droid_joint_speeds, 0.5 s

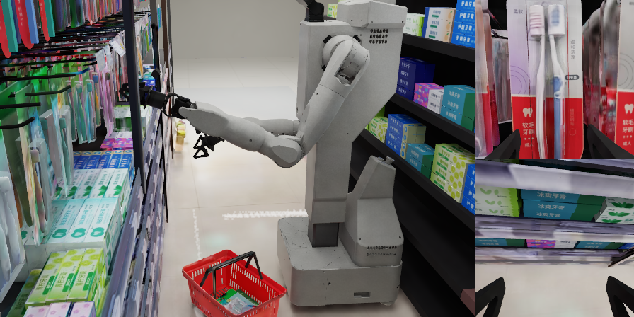R joints 5 -8 -1 97 1 -39 -1, 603 -293 619, 80 -10 -60, -1 -99 15, 89. L joints 30 9 6 -85 9 7 7, 830 335 1074, 94 -1 34, -2 -100 1, 58. Torso joints -450. Base. Head 0 43. Camera 552 1994 1414, -7 -94 -34, -100 7 0

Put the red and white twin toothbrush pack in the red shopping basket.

[0.00, 0.00, 0.00, 0.00, 0.00, 0.00, 0.00, 0.01, 0.09, 0.00, -0.02, 0.14, -0.01, -0.05, 0.00, 0.36, 0.000, 0.000, 0.000, 0.000, 0.00, 0.00]
